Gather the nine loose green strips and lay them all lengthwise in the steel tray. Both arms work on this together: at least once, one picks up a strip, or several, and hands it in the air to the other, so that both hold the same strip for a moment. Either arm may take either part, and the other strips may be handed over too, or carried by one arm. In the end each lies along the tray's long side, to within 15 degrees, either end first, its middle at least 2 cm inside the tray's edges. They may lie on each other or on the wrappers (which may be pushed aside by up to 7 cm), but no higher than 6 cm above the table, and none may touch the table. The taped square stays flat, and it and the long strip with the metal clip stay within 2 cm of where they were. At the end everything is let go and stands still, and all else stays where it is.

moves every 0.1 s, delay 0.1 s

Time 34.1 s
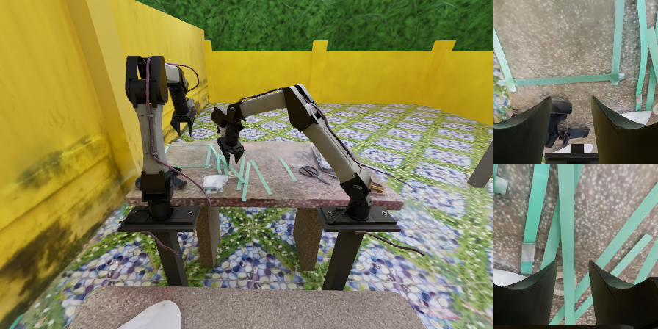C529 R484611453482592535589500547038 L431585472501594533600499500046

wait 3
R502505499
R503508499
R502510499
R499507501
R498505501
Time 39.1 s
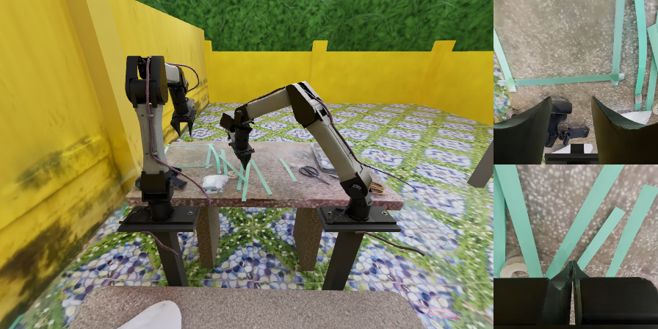C529 R498616451494596529590493542000 L431585472501594533600499500046

R493482505503500505500
R493482505503500505500
R494478505503499506531
R494473504504499507531
R492467503505497510521
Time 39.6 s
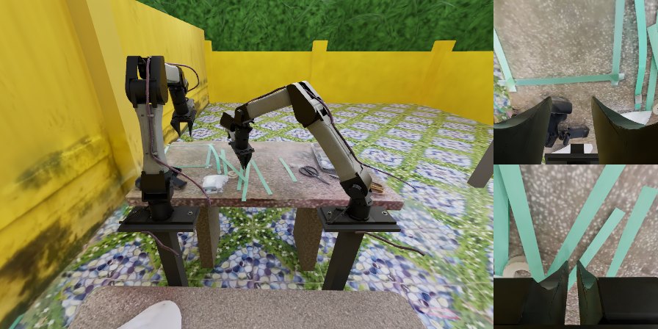C529 R497614452491595530591495542020 L431585472501594533600499500046

R492467500504496511500
R485477499503496507500
R477487501503496504500
R472495503503497502500
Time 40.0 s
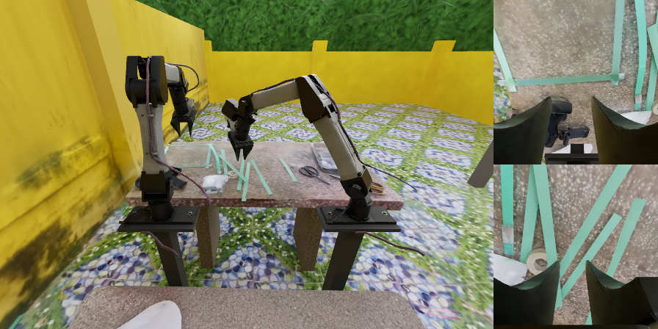C529 R493604453480591535590503543031 L431585472501594533600499500046

R470502503502497501500
R477513497500498497500
R484518496499499496500
R491516498500500496500
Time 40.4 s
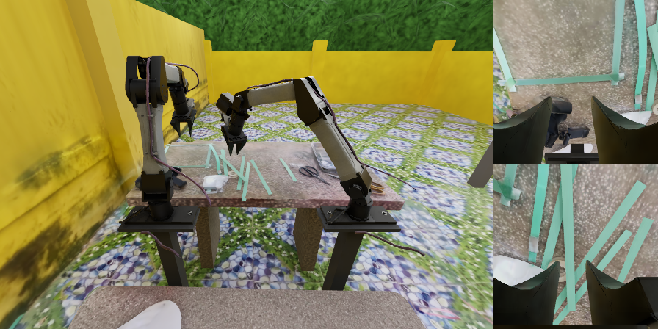C529 R486600455475589538589505546031 L431585472501594533600499500046

R494513500
R496512500
R497513499
R497514498499500497500
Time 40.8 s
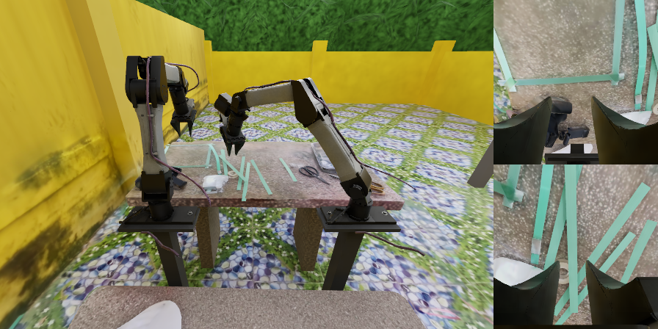C529 R485600455476589538589505546031 L431585472501594533600499500046

R497514498499500497500
R498512497
R499507498
hold
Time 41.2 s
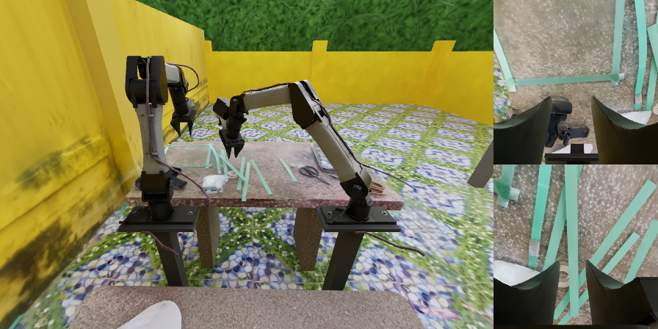C529 R484604454478590537589503546031 L431585472501594533600499500046

hold
hold
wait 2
R502505498499499498500
R504509495499499497500
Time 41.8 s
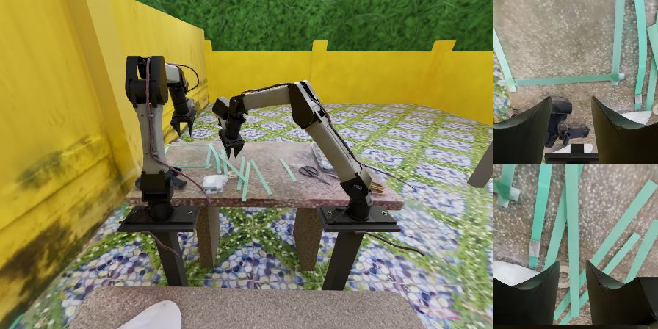C529 R484604454478590538589503546031 L431585472501594533600499500046

R504515495499499496500
R504520494498498496500
R505524494498499496500
R505527495498499496500
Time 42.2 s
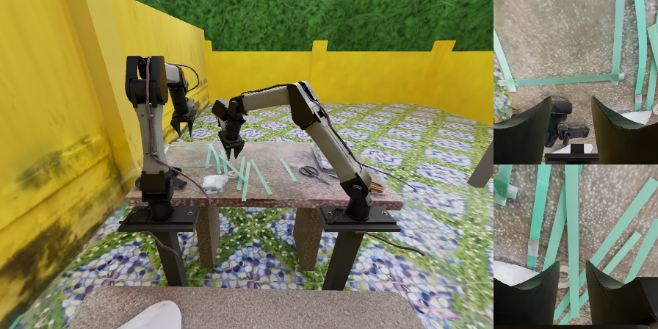C529 R484605454479590537589502546031 L431585472501594533600499500046

R506527495498499497500
R505526495498499497500
R506524495498499497500
R505522495498499497500
